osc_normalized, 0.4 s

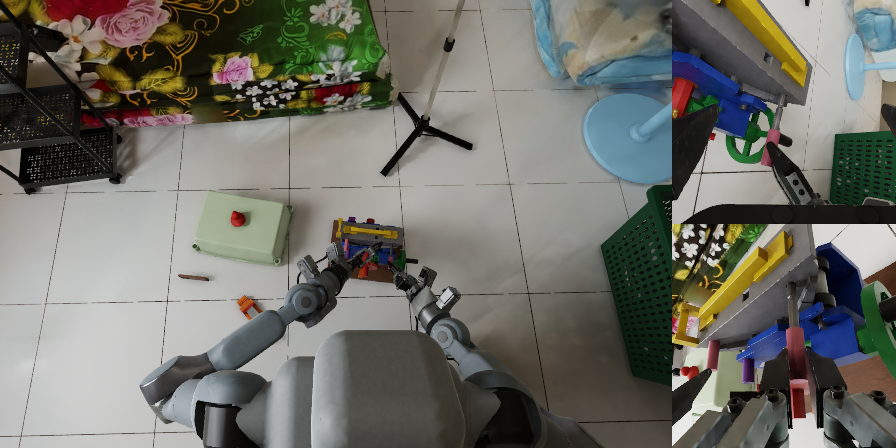R 376 -117 214, 76 42 -50, -8 -70 -71, 12. L 405 -54 274, 60 -62 -51, 15 -54 83, 100. Camera 59 51 1515, 32 0 -95, 0 -100 0

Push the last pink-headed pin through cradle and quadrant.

[0.050, -0.004, -0.004, 0.000, 0.000, 0.000, 1.00, 0.000, 0.000, 0.000, 0.000, 0.000, 0.000, -0.99]
